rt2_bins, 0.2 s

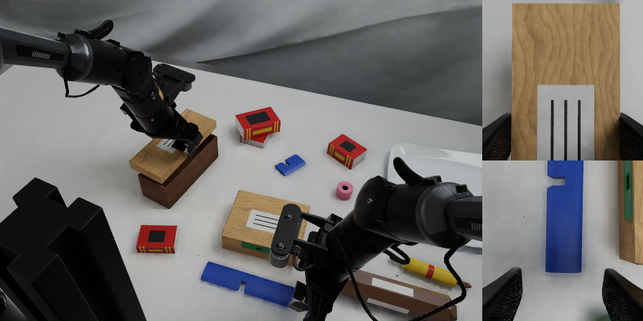R 206 -76 56, 0 34 -94, 100 1 0, 59. L 394 218 90, 35 -8 -93, -22 -97 -1, 72. Camera -100 -86 616, 66 23 -72, 32 -95 0

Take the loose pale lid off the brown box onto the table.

0 128 128 128 128 128 128 102 139 158 129 129 120 127 97
